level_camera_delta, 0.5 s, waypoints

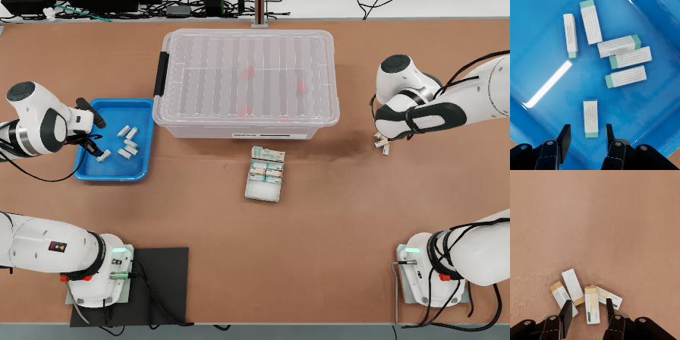R 463 968 492, 32 94 -9, 17 -15 -97, 42. L -568 974 437, 3 100 0, 72 -2 -70, 42. Camera 1040, -1 94 35, 100 1 0

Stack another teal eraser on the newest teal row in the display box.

R500500500500500500499 L500543499499496504501
